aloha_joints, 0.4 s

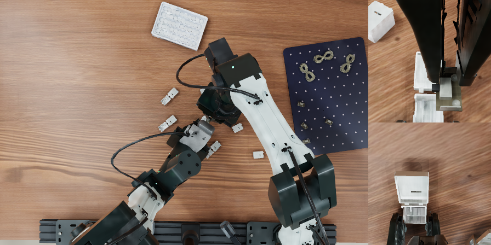R joints 26 129 99 -75 -19 54, 311 -45 48, -36 22 -91, -53 -85 1, 10. L joints -50 110 27 49 -13 -11, 287 -20 15, 69 -44 -57, -53 -84 0, 15. Camera 294 17 894, 0 1 -100, 2 -100 -1
[-0.869, 1.928, 0.464, 0.849, -0.223, -0.185, 0.16, 0.445, 2.256, 1.728, -1.316, -0.334, 0.948, 0.10]

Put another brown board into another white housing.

[-0.865, 1.938, 0.463, 0.856, -0.212, -0.178, 0.05, 0.462, 2.272, 1.713, -1.282, -0.342, 0.982, 0.06]
